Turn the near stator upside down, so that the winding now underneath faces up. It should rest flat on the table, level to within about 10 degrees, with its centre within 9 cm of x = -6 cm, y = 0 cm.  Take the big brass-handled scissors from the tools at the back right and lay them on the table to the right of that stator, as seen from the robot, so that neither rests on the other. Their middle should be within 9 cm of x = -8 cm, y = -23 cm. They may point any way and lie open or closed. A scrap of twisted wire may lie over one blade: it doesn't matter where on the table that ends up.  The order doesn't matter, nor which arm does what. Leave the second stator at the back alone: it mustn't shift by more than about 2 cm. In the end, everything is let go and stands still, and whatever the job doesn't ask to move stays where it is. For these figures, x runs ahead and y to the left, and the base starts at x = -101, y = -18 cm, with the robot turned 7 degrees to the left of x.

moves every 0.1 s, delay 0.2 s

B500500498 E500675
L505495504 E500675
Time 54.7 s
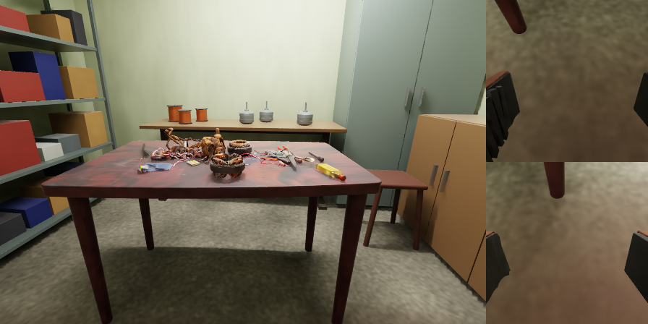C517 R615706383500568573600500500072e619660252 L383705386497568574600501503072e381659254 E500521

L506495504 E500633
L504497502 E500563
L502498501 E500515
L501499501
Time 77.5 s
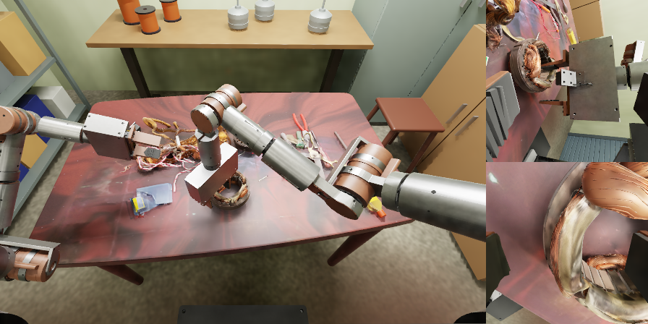C552 R482651334500600501561500579072e550598303 L446616350595532500531408474072e363634287 E500552

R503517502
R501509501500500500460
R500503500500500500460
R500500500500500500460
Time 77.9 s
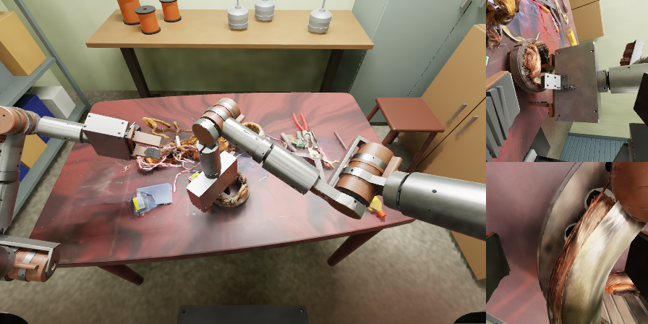C552 R482657333500600501561500579062e552599303 L446616350595532500531408474072e363634287 E500552

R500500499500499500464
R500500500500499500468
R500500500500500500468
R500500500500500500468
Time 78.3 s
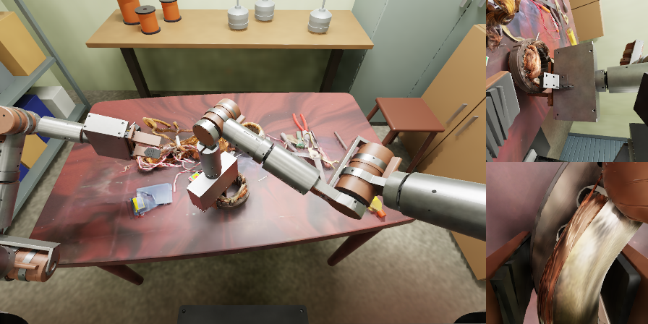C552 R482658334500600501561499579033e552599303 L446616350595532500531408474072e363634287 E500552

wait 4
R500488500 L503500499501501499500
R500477500 L505500498502501498500
R501463499499501504490 L507501497504500498500
R501451500500501508490 L509502497505500497500
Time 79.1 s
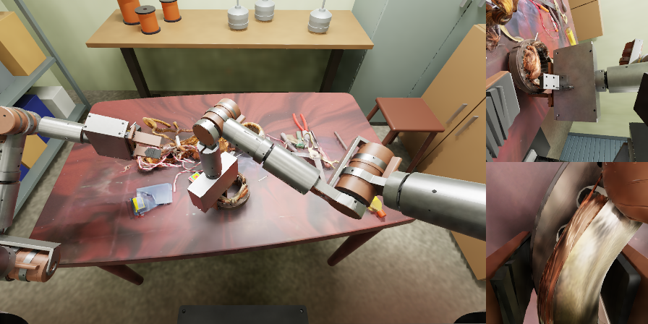C552 R483655333501600499561500579033e553599304 L447615350595531499530408473072e364634286 E500552

R504459498500501516490e531513516 L511501496505501497500
R507471496499501523490e546529513 L512501494506501497500
R511477496499502524490 L514501494507502495500
R511478496498503525490 L516503493507502495500
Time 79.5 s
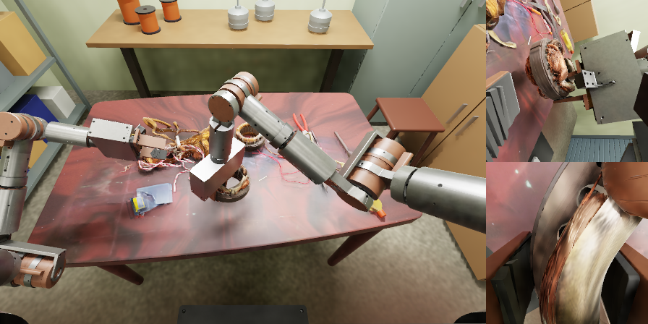C552 R483638331478598499560515579033e562604307 L452616348596526501525410465072e368637284 E500552

R510478495498502525490 L517502492508501495500
R510478494499502525490 L518502491509501494500
R510478494498502525490 L519502492509502494500
R510478494498502524490 L519503492509502494500
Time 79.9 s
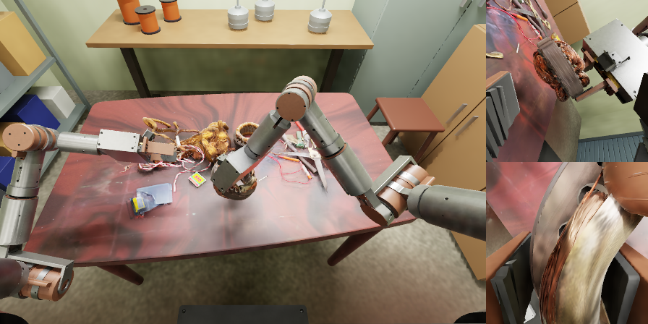C552 R487629330448586498555535576033e577617305 L458616346598519501518413454072e373640279 E500552

R511478494499502524490 L519502492509501494500
R511477493499501525490 L518502492508501495500
R510478493498501525490 L516502493507502495495
R510478494498502524490 L515502493507502495495
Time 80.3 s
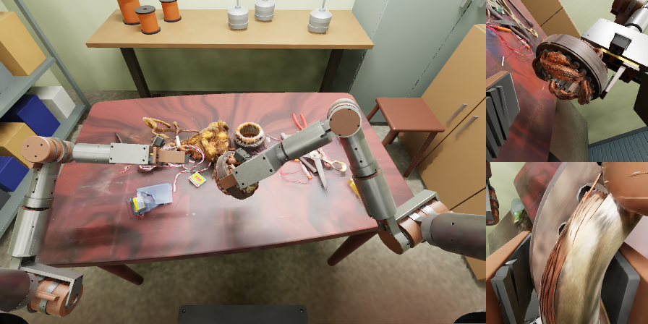C552 R491618326418557498538557573033e590632292 L466617342600510501508420440072e381644273 E500552

R510477494498502524490e516522460 L513502494506501496500
R510477493498502525490e513520458 L511501495505501497500
R510481493498501521490 L509501496504501497500
R509484494499501518490 L508501497504500498500e511502495
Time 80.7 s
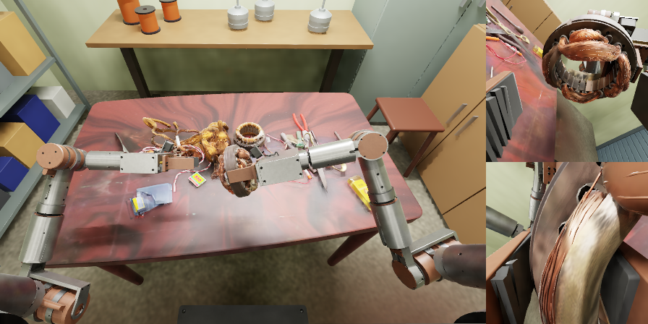C552 R495607324403523500516569571033e596641277 L472618340600504499503426433068e386645270 E500552

R505487496500501514490 L506501497503500498500
R503491497499501509490 L504500498
R502495499500501504490 L502501499
R501498500
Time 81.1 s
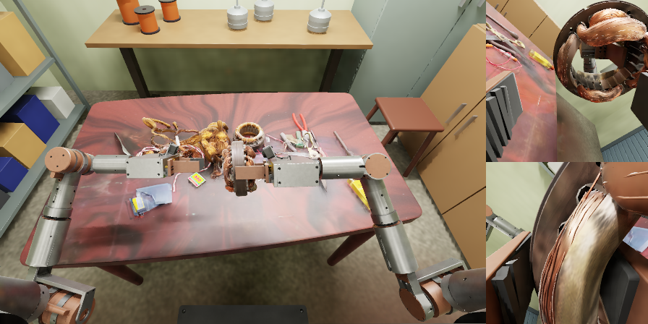C552 R497602322400504501504572569033e596645266 L474618339600501499500429430068e388646269 E500552

hold
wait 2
L511500500501500500500
L522500500
L531499499
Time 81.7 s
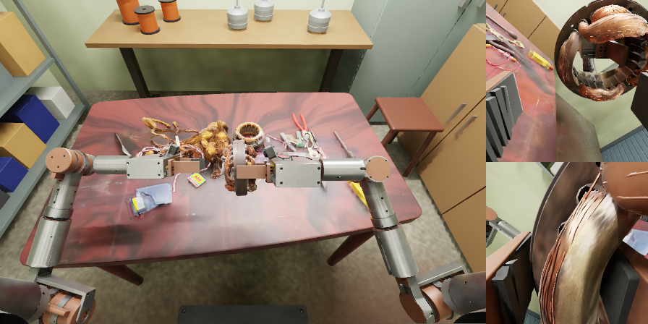C552 R497602322400502502503572569033e596646264 L476618338600501499500429430068e390646268 E500552

L536499499
L532499499e508499506
L527499499e500498508
L524501499
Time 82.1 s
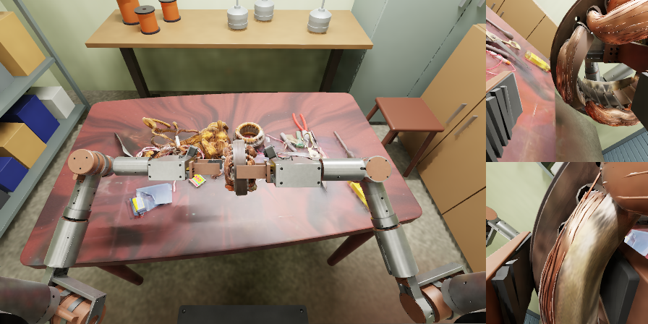C552 R497602322400502502503572570033e596646264 L490618338600500499500429430068e397646269 E500552

L523500499
L520499499
L518499499e496498509
L510500499501500500460e491499508
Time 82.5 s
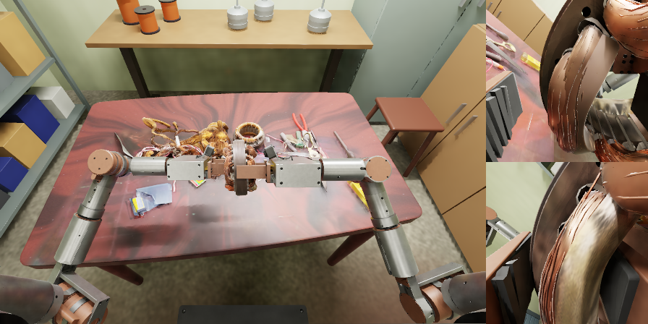C552 R497602322400502502503572570033e596646264 L498619338600501499500429429068e399645271 E500552

L502502498501501501460
L500501500500500500460
L500500500501500500466
L500500500501500500467
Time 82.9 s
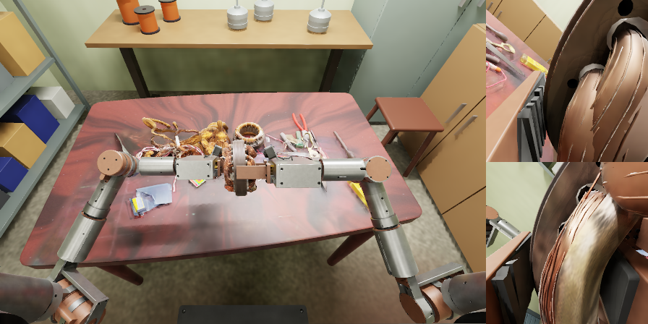C552 R497601322400502501502571570033e596646264 L502619338600501500501428430035e398645272 E500552

L500499500501500500467
L500500500501500500467
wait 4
R500501500500500500528
R500501501500500500528
R500500501499500500520
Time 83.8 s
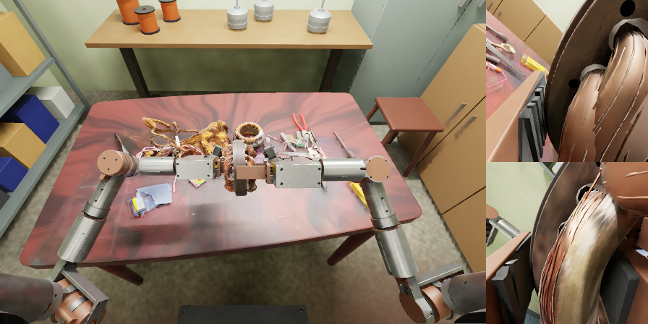C552 R497601322400502501502571571036e596646264 L502619338600501500501429430034e398645272 E500552

hold
hold
hold
R511500500
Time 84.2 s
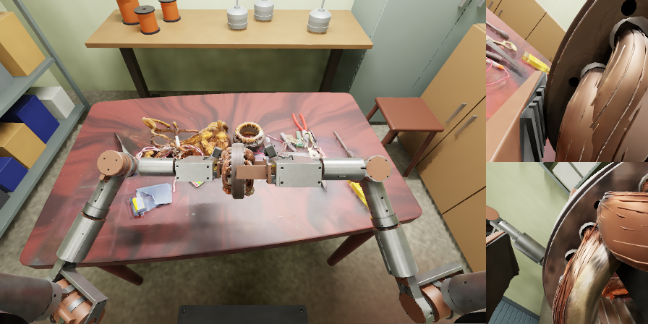C552 R497601322400501502502571571060e596646264 L501621338600502499501430429034e398645272 E500552

R522500500
R537500501
R548502501 Le487499507
R548508512498505491500 L499502500500500505490e483497513
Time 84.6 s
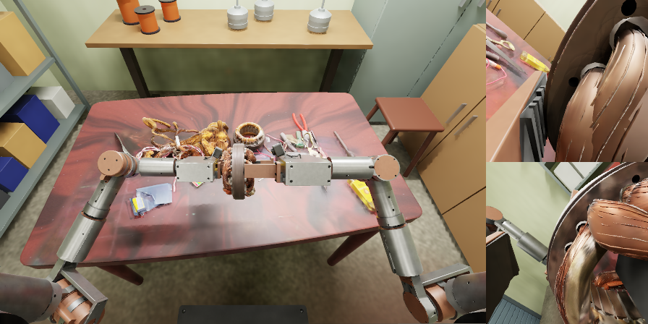C552 R504599322400500501501571570060e600646265 L502620337600502499500430429034e397645273 E500552

R544513520496508484500 L498506500500501509490
R535514525496510481500 L497508502500500514490
R527515527495511479500 L496511504500500519490
R524513527496511479500 L495512504501500523490
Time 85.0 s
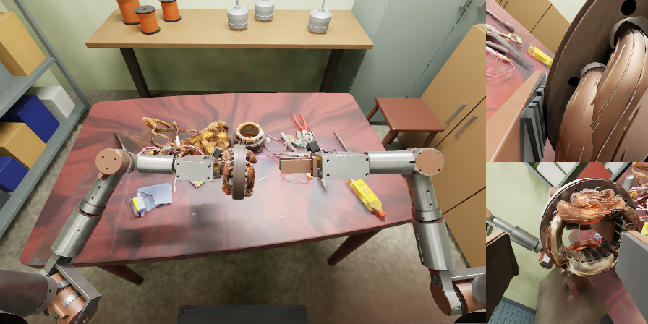C552 R523603327401515509517573566061e615644269 L501623338599513499508430429034e393644277 E500552

R524513528496510479500 L495513505501500525490
R524513528496510479500 L495512505502500525490
R524512528496511479500 L495512505502500524490
R524512527495511480500 L495512504501501524490
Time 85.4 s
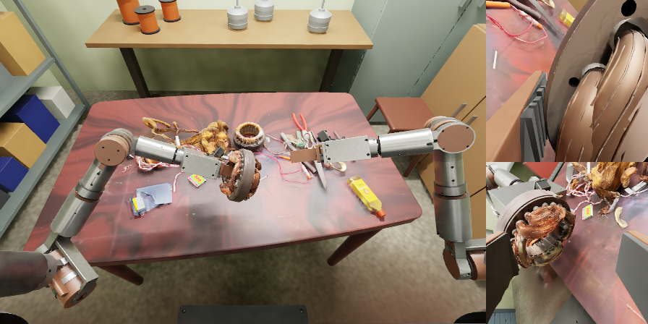C552 R534611340416549522553566553061e625635287 L498630340586551499535438429033e393636293 E500552

R524511527495510480500e507469538 L495512504501501525490
R524511527496510479500e504468537 L495512505502500525490
R524511527496510479500 L495512504502501524490
R523511527495511480500 L495512505501501524490
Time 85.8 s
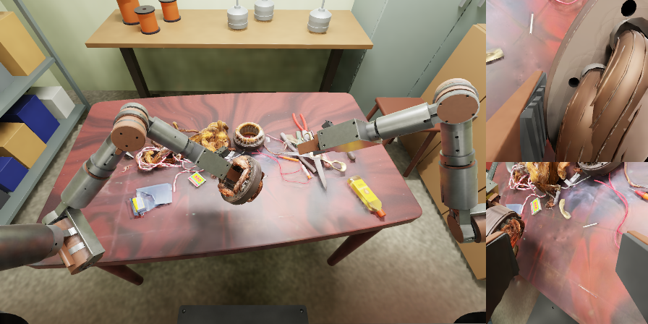C552 R545617350439574528578549538061e627624302 L494636341561579499556456429033e399625308 E500552

R523511527495511480500 L495512505501500525490
R522511526495510480500 L495512505501500525490
R522511526495510480500 L495513505501501525490
R519509523496509482500 L496516505501501523490
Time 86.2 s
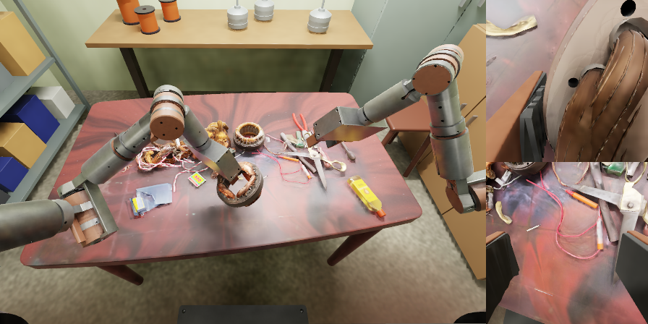C552 R556623362470591529595524520060e624612314 L491641343528596499568480430033e411613318 E500552

R516507519496508485500 L496519505501501522490
R512505513497505489500 L497527503501501513490
R508503509499503493500e499487508 L499533502500501505490
R504502505500502497500e503491505 L498531501
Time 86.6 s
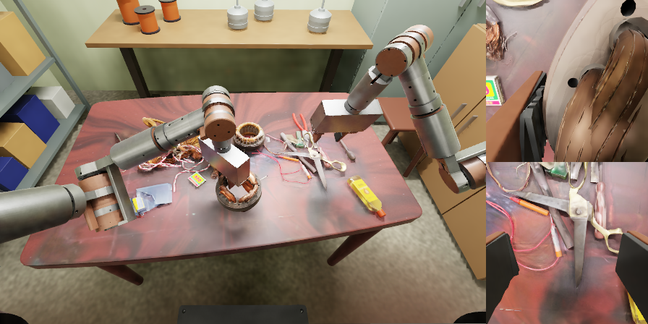C552 R563627369493597525599505509060e620605320 L489648344501600500571499429033e421605321 E500552

R501500502 L498525501
L499514501
L498506501
L499502502
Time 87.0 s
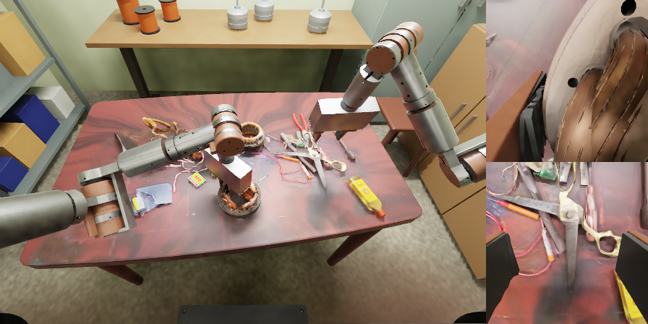C552 R564627371498597525600500507060e620602322 L489658344498600499571501429034e422607319 E500552

L499502501
L499502501
L499502502
L499502501
hold
